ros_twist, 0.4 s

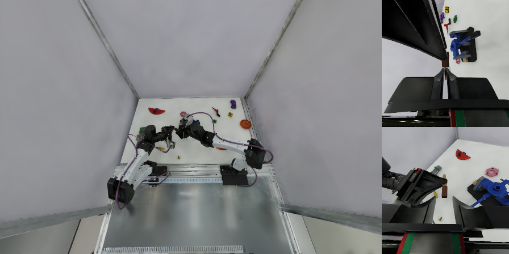R 239 95 229, 56 77 -30, 68 -64 -36, 45. L 268 144 216, 48 -81 -33, -30 20 -93, 5. Camera -146 2 970, 49 1 -87, -1 -100 -2

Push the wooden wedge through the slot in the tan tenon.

right_twist: {linear: {x: 0.009, y: 0.011, z: -0.004}, angular: {x: 0.00, y: 0.00, z: 0.00}}
right_gripper: {position: 0.045}
left_twist: {linear: {x: 0.000, y: 0.000, z: -0.001}, angular: {x: 0.00, y: 0.01, z: 0.00}}
left_gripper: {position: 0.000}
